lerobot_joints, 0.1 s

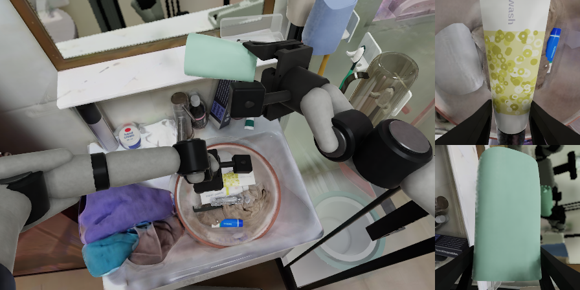R joints 36 106 83 -146 51 12 -16, 442 -74 586, 71 65 -28, 42 -7 90, 56. L joints -52 22 -77 -97 24 63 -22, 396 -10 198, 10 -14 -98, -98 -16 -8, 35. Camera 90 -44 954, 48 3 -88, 4 -100 -1
{"right_j1.pos": 35.7, "right_j2.pos": 106.3, "right_j3.pos": 82.8, "right_j4.pos": -146.1, "right_j5.pos": 51.0, "right_j6.pos": 12.1, "right_j7.pos": -15.9, "right_grip.pos": 62, "left_j1.pos": -51.6, "left_j2.pos": 22.3, "left_j3.pos": -76.6, "left_j4.pos": -97.4, "left_j5.pos": 24.4, "left_j6.pos": 62.9, "left_j7.pos": -21.7, "left_grip.pos": 39}

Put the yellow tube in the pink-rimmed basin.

{"right_j1.pos": 40.6, "right_j2.pos": 108.4, "right_j3.pos": 81.2, "right_j4.pos": -145.4, "right_j5.pos": 50.4, "right_j6.pos": 7.0, "right_j7.pos": -8.1, "right_grip.pos": 17, "left_j1.pos": -48.4, "left_j2.pos": 19.6, "left_j3.pos": -77.3, "left_j4.pos": -92.8, "left_j5.pos": 22.3, "left_j6.pos": 59.8, "left_j7.pos": -21.9, "left_grip.pos": 0}
